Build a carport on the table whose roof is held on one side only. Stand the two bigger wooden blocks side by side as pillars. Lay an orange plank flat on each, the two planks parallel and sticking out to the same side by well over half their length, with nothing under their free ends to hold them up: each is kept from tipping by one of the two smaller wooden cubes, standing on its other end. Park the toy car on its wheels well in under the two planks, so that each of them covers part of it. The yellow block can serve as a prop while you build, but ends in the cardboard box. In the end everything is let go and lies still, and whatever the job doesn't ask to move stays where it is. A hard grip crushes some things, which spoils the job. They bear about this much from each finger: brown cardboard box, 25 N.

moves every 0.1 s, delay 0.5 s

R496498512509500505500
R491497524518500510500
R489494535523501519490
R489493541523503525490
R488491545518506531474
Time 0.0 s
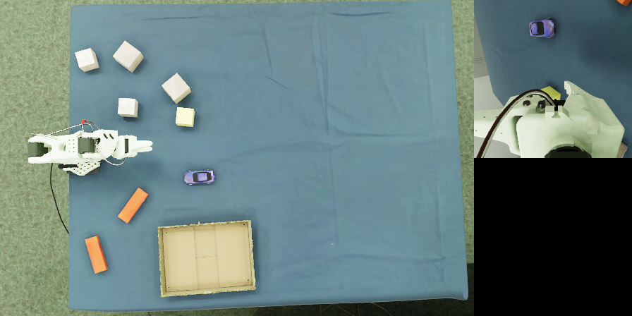C585 R459761275575566503434576499114

R487491547511509534480
R486491548503511532477
R485491549497512528487
R484492547493512522492
R483493545492512517500
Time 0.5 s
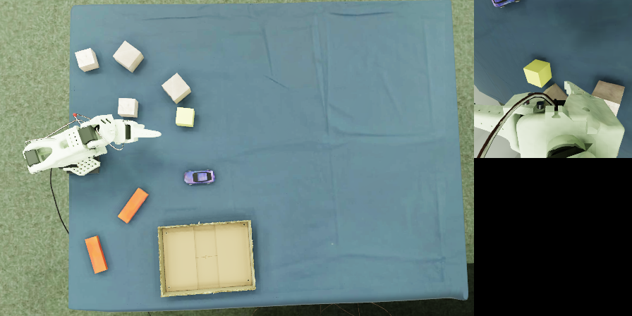C585 R454758292549583526414544525100

R481495544495512511500
R479496544499512507500
R476500546505512503500
R474504548511511502500
R483514528504506502500
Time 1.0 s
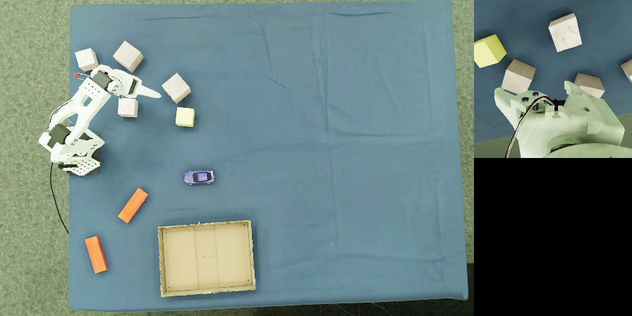C585 R446754316510598515410503544076

R494522507494503503500
R499516500494502502500
R499505501
hold
hold
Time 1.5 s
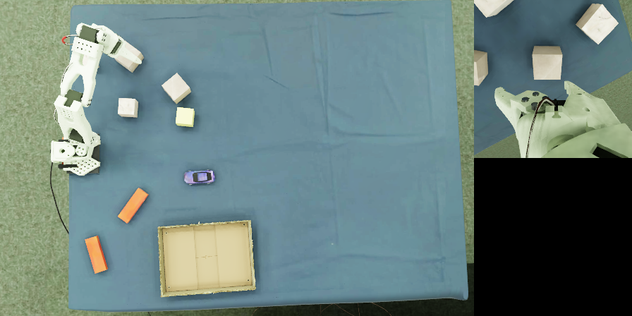C585 R436756337506598520418493557076

hold
R498509502498502501500
R499517502495502502500
R499523501493501502500
R499523500493501502500
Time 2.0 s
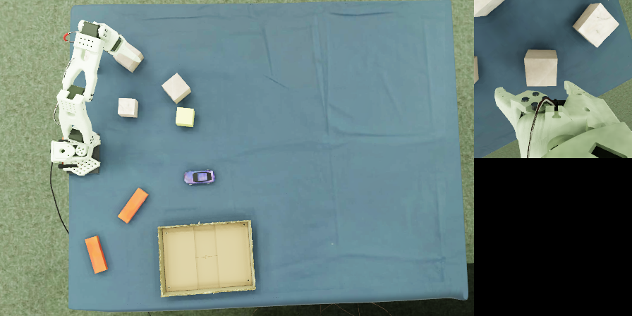C585 R436760337504599515418495557076

R502521497493501502500
R504517494494500502500
R505509494496500501491
R506503493497500501491
R503502495497500501494
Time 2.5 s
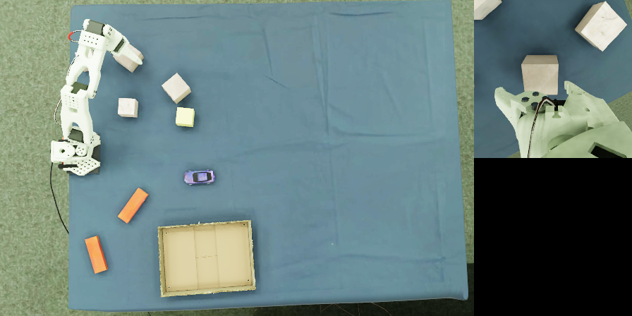C585 R435768337502600506419498559076

R501502497
R501501498
R500502498
R501501498
R501502498
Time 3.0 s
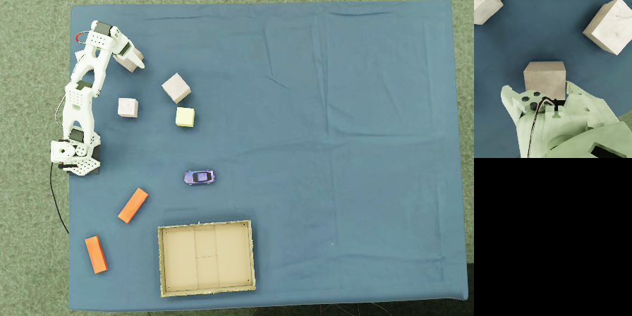C585 R437771335500600501421500561068

R500501498
hold
hold
hold
hold
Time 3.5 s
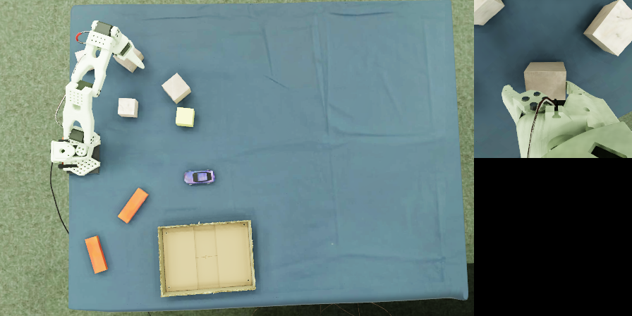C585 R437771335500600500420500561068

R500500500500500500460
R500501500500500500460
R500500500500500500460
R500500500501500500460
R500500500501500500460
R500500500500500500460
R501491498
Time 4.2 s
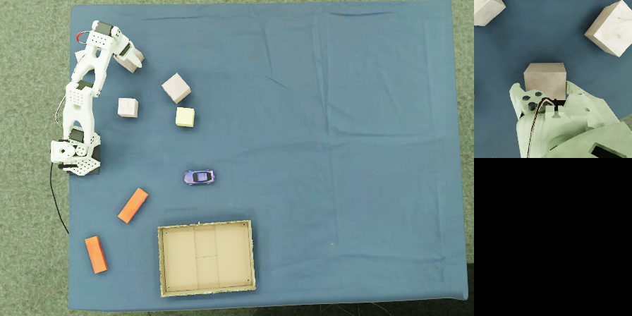C585 R437772335500600499421500561052

R502481496502501499490
R506478492504503499490
R510478491506504498490
R507489493503502499490
R501495500
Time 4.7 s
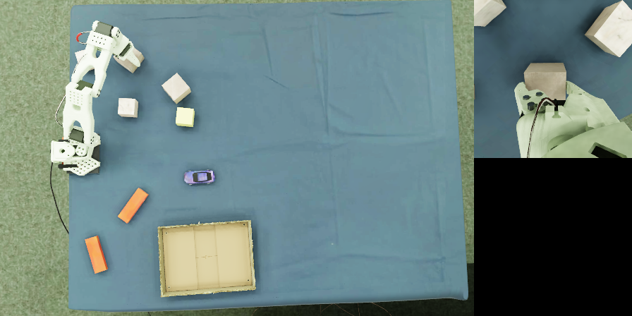C585 R437771334499600498421501561052

R499497502
R500496503
R500496503
R500497503
R499498502
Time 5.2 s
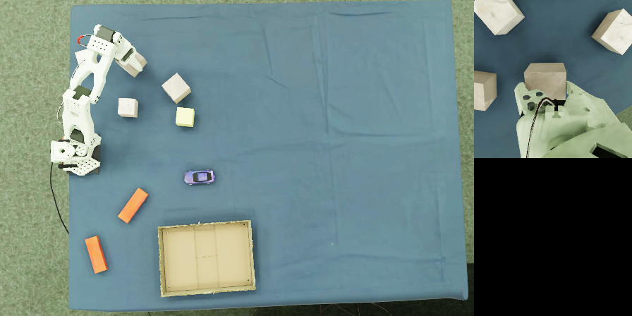C585 R440765330500600500423500564052

R499498501
hold
hold
hold
R503494496501501500490
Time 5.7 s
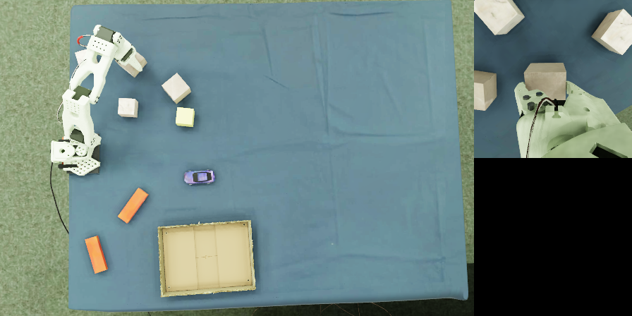C585 R440764330501600502423499564052

R505488491501502500490
R513486478500507500490
R520489466499511500490
R525492454498516501490
R525495449498518501490
R524497444498521502490
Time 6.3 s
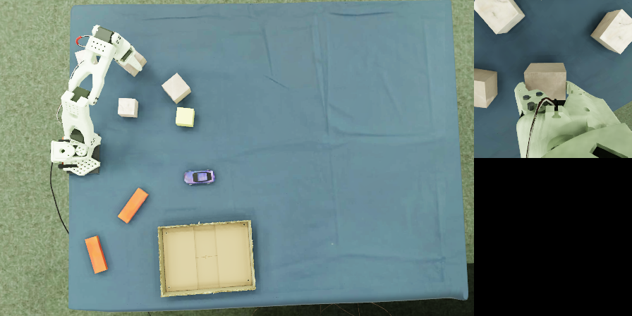C585 R441761330502600505424498564052

R521498443498523502490
R522503443498524503490
R524508445498524503490
R519520456499520502490
R513531466499515502490
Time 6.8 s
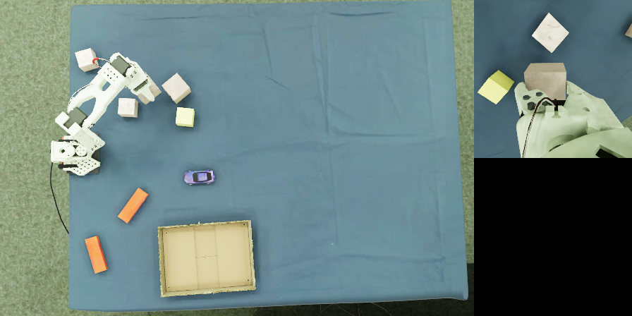C585 R453757306502600502445500584052

R504532482499508504490
R499527494499503503490
R499519500
R499512500500500501490
R499506500
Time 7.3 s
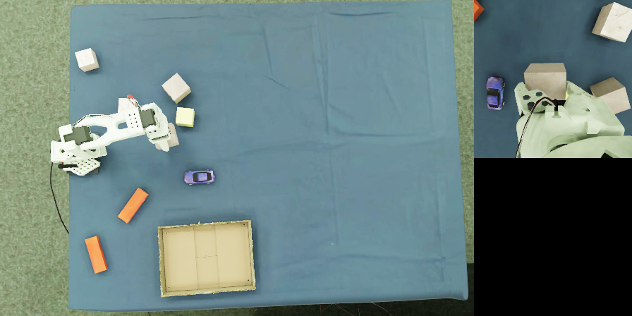C585 R464764281501600500479500598052

R498503500
R498502500
R498502500
R498502500
R498502500
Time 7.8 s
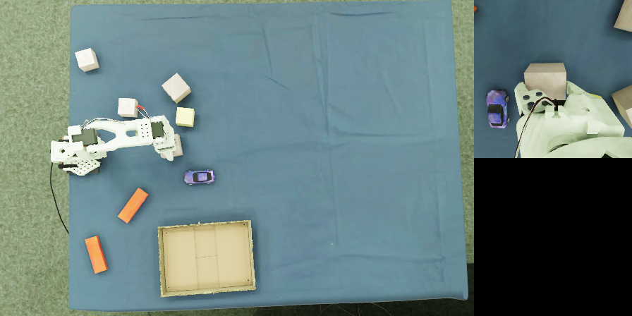C585 R465772279501600500483500599052

R498502500
hold
R499501501500500501514
R499501501500500501512
R499499504500501501511
R500496507
R502482505500500498500
R503468501
R507457495501501494500
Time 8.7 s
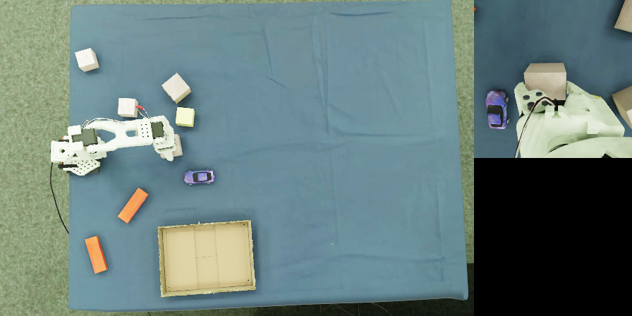C585 R464772279501600500483500598060

R509453491501501493500
R522477478501503493494
R534504467500505495494
R531524462499506501494
R528527462500505502500
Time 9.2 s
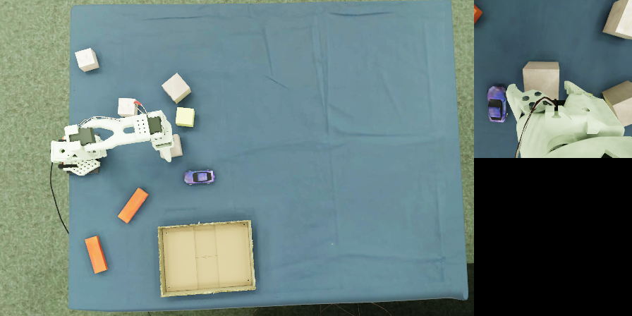C585 R464762281500600500481500598063

R519525471500504502500
R511519482
R506507492
R502501496
R503497499
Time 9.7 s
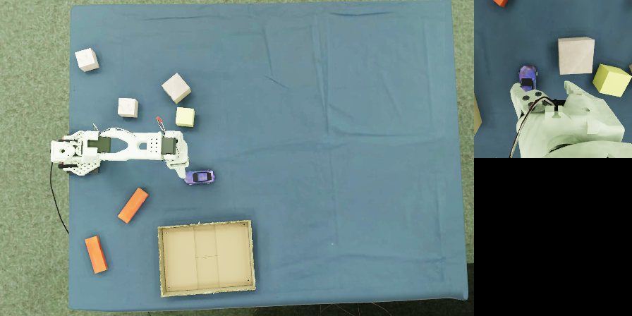C585 R477764265502600500490500599056

R503497499
R502497499
R502498499
R501499499
hold
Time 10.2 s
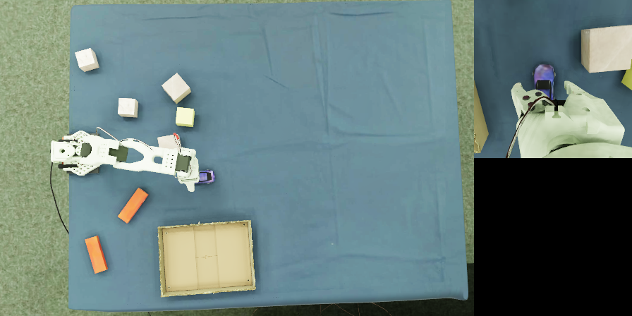C585 R479770261500600500492500600056

hold
hold
R499513496500501502500
R498526494501501504500
R498520493501501504484
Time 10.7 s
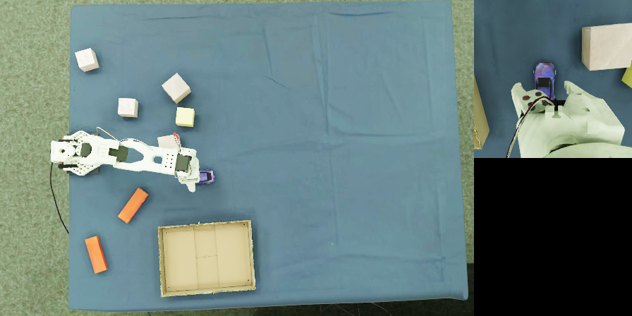C585 R479769261502600500492500600056

R500505494500500501484
R501498496500500499489
hold
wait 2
R500500500500500500460
R499500500500500500460
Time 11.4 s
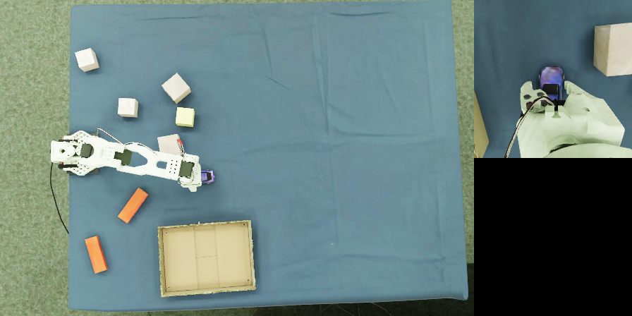C585 R480775258500600500492500600041

R500500500500500500470
R500500500500500500470
R500500500500500500470
R498489500
R496477500500499499490
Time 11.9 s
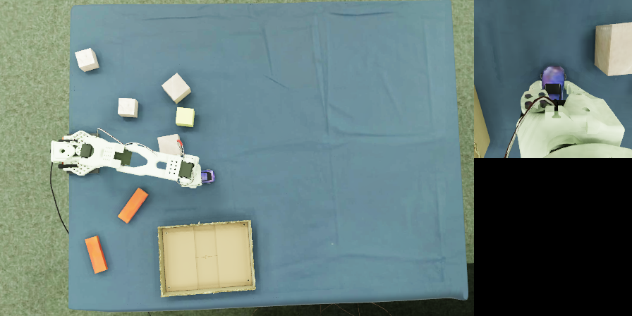C585 R480775258501600500492500600030

R494478501
R492486501
R493497501
hold
hold
hold
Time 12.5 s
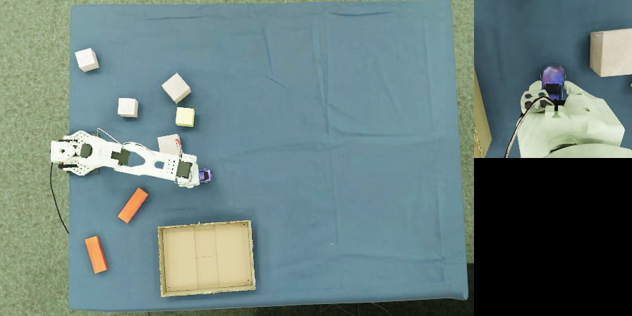C585 R478768258501600500492500600030

R494494501500499501490
R487489503501499503490
R481487503500499501490
R477488503500498498490
R471493504500497498490
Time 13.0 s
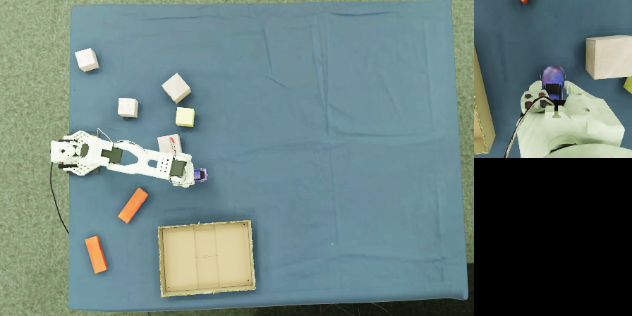C585 R476768259500600500492500600030

R464498507500496500490
R471514510500495501490
R481528511500495501490
R488530509500496503490
R494526506500497503490
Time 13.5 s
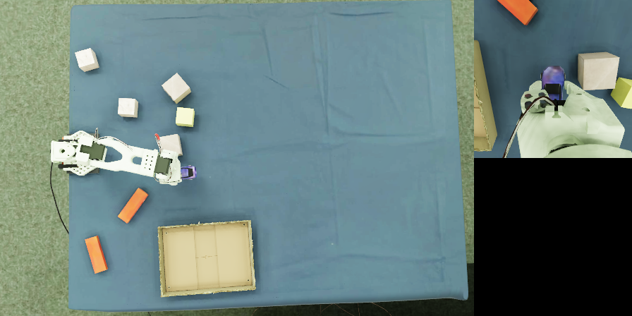C585 R466762260501600500488500599030

R498518503500498501490
R499511502
R501505502
R500503502
R499502502
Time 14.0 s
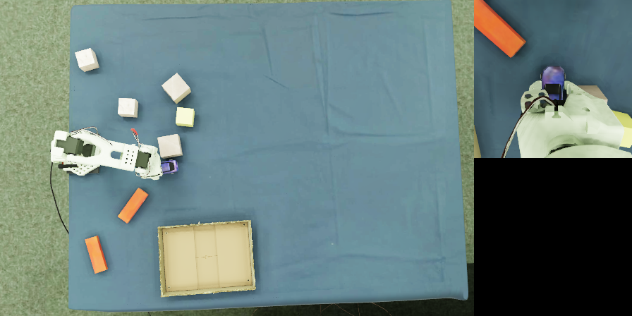C585 R457773263501600500483500599030

R499502501
R499502502
R499501502
R499501501
hold
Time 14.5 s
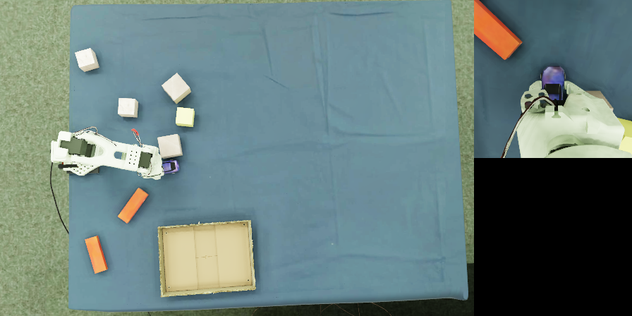C585 R457775264501600500482500598030

hold
R499501501500500501515
R499501501500501500515
R498499503500501501513
R498496504500503500500
R502483502500502498500
R506469499499502496500
R509457507499499494500
R508452515500496496500
R511465534500489497515
R515480548500484497515
